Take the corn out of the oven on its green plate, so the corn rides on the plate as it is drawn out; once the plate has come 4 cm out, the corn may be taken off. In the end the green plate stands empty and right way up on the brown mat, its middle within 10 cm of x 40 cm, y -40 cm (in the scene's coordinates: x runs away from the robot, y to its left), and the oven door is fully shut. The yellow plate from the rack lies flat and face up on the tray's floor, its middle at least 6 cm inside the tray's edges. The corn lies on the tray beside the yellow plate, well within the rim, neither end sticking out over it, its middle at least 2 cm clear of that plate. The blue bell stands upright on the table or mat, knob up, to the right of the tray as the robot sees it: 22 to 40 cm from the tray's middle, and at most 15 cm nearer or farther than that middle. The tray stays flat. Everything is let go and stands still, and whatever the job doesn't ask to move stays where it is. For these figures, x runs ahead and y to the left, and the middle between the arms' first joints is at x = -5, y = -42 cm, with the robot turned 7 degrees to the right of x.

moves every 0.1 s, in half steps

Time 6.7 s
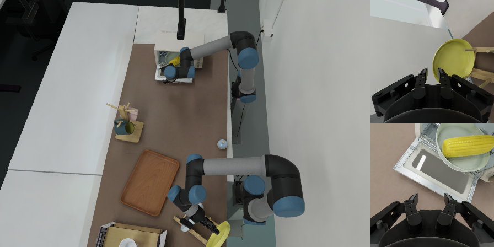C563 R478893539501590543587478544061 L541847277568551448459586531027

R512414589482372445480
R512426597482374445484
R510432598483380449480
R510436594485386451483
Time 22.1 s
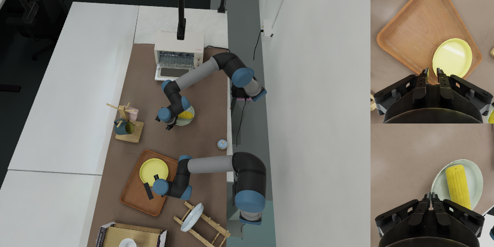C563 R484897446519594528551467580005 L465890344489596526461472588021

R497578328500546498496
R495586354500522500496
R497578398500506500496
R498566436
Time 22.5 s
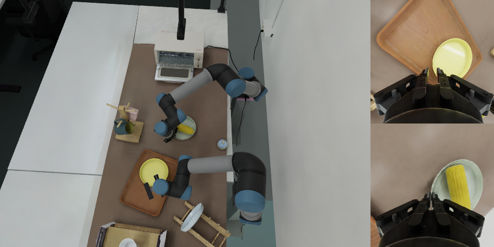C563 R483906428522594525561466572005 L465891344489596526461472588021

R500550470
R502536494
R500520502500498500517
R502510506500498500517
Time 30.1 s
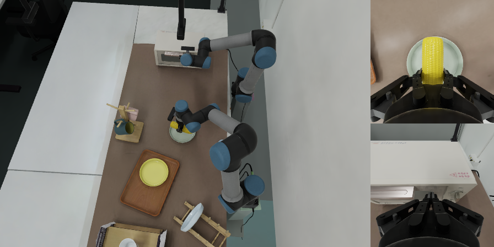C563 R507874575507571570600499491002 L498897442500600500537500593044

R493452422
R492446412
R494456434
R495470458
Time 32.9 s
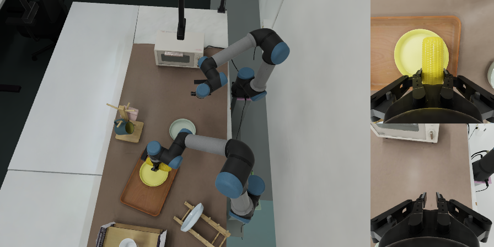C563 R529878493501589545600497503027 L461894373500600500537500593044

R598556309460486497523 L395508296
R598556309460486497519 L393508296
R598558309460486495523 L397524304
R598558309460486495518 L402538312498498500490
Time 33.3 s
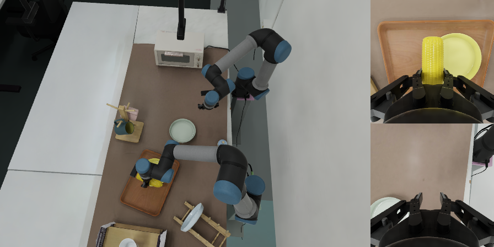C563 R540884470499596529599498510046 L448895349500600500537500593044

R598560309460486495523 L420572347
R598560309460486497519 L438602378
R596560311460486497523 L461602420
R596562311462486496519 L477592455
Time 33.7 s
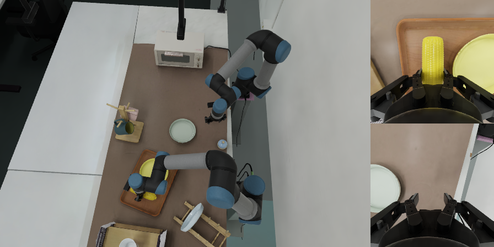C563 R551890447499599512599499516064 L440905334500600499536501593044

R593564322466488496521 L491566481
R589568330472488496517 L498542496
R575566359482492497513 L502522500500500500522
R561564386490496499509 L504508500500500500522
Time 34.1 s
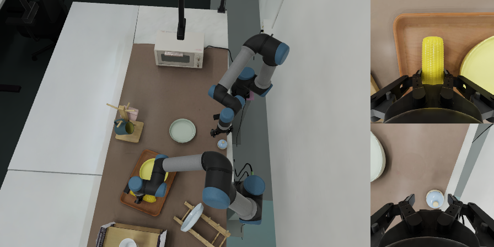C563 R561898426500600500598500521081 L439911333500600499536501593044

R541550425496498498506 L502502500500500500522
R525536454 L502500500500500500522
R511520481502500500500 L502492500500500500516
R502508498 L502484500
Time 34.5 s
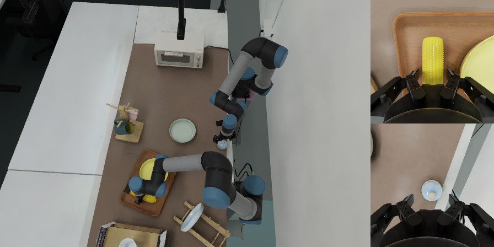C563 R565902419501600499598500522085 L439911333500600499536501593066

R498502504 L500446500
R496500504 L500410500
R496500504 L498366500
R498500502 L498334500
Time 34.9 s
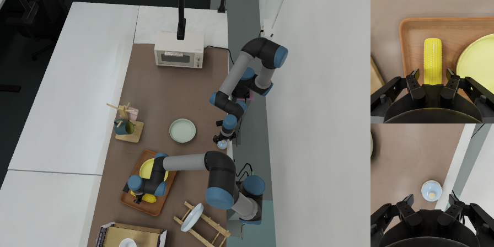C563 R565902420501600499598500522085 L439902333500600499536501593066

L498342502
L500358502
L500404502
L500444500
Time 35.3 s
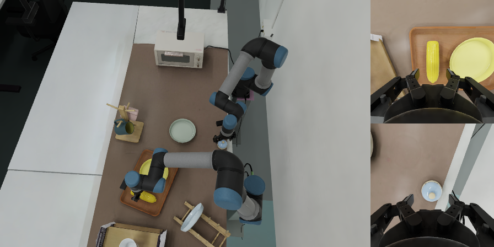C563 R565902420500600500598500522085 L439886333500600499536501593066

L500470500
L500486500
L498490500
L498492500
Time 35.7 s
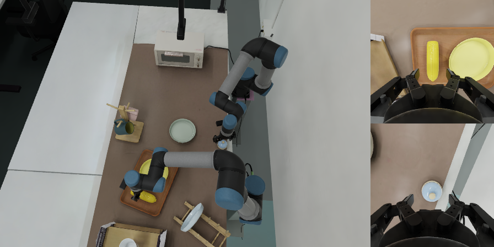C563 R565902420500600500598500522085 L439884333500600499536501593066

L498494500
L498494500
L498494500
L500496500
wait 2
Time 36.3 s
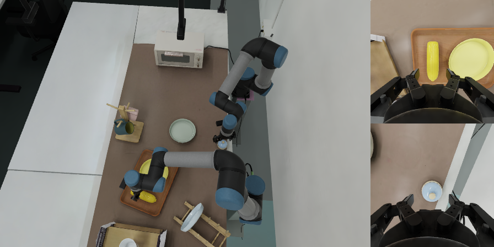C563 R565902420500600500598500522085 L439883333500600499536501593066

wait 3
R500524500
R502546498
R504558498
R504564498
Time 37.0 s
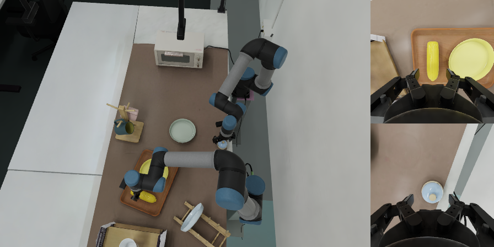C563 R565906419500600499598500522085 L439883333500600499536501593066

R504552500
R504540502
R504526502500500500460
R504514502500500500460
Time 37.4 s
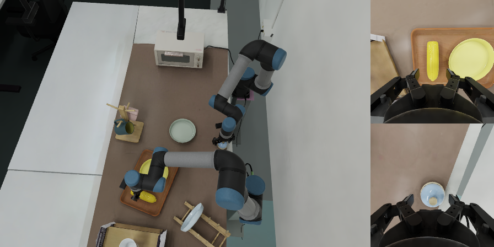C563 R565910419500600499598500522085 L439883333500600499536501593066

R504508502500500498460
R504506502
R504498502502500498460
R504492504502500500460
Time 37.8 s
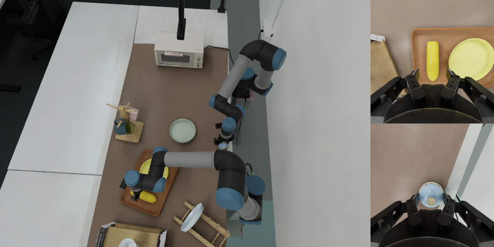C563 R565911419500600499598500521057 L439883333500600499536501593066

R504464504502500500460
R504436502502500500460
R502416500500500500460
R502402500
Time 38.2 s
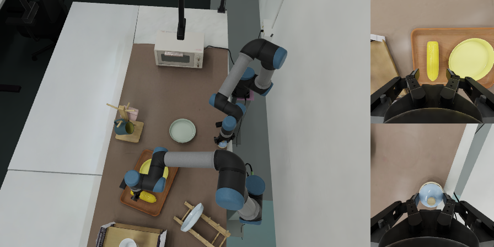C563 R565905420501600500598499521057 L439883333500600499536501593066

R502426500
R502452500
R502474500
R502488500
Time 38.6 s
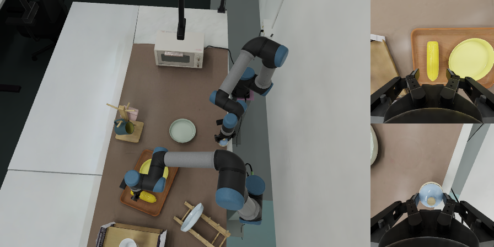C563 R565898420501600500598499521057 L439883333500600499536501593066

R502494500
R502494500
R502496500
hold
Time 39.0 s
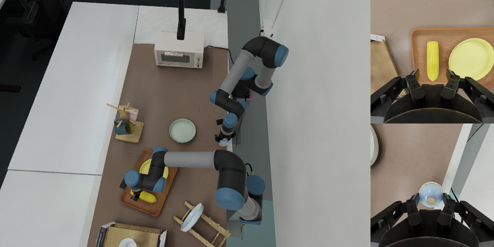C563 R565898420501600500598500521057 L439883333500600499536501593066

hold
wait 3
R450490501
R400478504
R340470508
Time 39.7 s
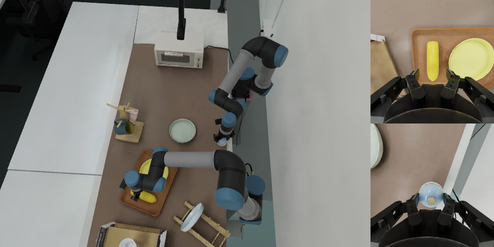C563 R561896420500600499598500522057 L439883333500600499536501593066

R296466511
R274474513
R264484515
R264494515
